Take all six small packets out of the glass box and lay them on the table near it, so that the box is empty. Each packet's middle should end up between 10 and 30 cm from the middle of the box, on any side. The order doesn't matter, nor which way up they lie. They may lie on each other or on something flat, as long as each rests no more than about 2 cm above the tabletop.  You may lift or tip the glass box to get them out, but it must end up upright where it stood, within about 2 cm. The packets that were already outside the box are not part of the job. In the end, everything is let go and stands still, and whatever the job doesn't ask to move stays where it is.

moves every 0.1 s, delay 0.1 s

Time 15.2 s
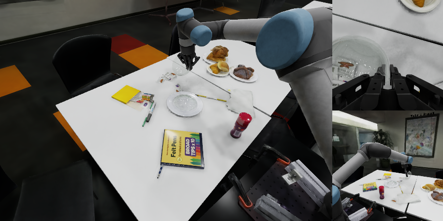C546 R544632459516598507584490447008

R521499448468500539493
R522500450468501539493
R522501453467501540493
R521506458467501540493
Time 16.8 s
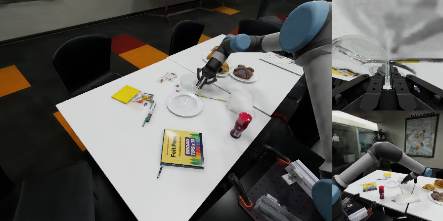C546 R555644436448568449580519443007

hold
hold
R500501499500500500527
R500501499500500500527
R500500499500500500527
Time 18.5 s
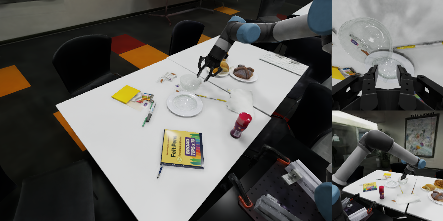C546 R555626435460588474582522447034

R492461501519502491500
R493471500512501495500
R495480500507501497500
R496487500504500498500
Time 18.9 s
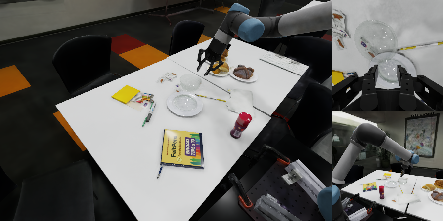C546 R554618435466593489583524449034

R497491500
R498493500
R498494500
R498494500
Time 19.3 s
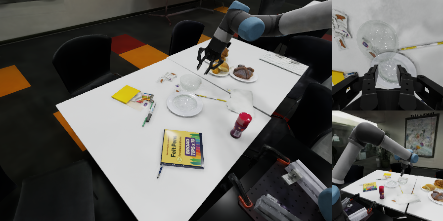C546 R554617435467594490583524450034

R499496500
R499497501
hold
hold
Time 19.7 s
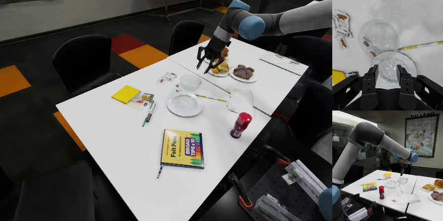C546 R553616435467594491583524450034

hold
hold
hold
hold
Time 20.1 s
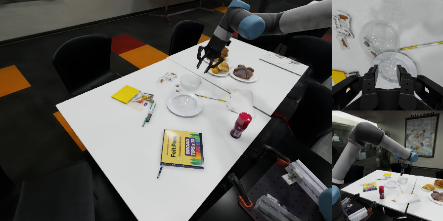C546 R553616435467594491583524450034

R501502499
R501502499
R501502499
R501502499
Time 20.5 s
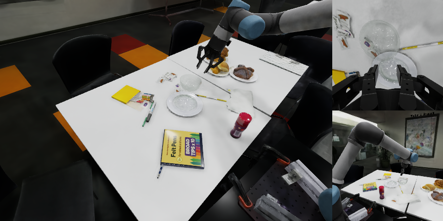C546 R553616435467594491583524450034

R501502499
hold
hold
hold
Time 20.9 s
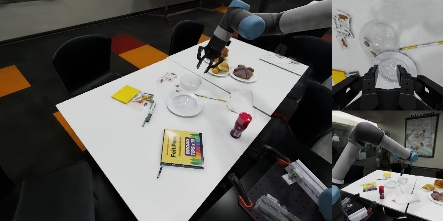C546 R553616435467594491583524450034

done
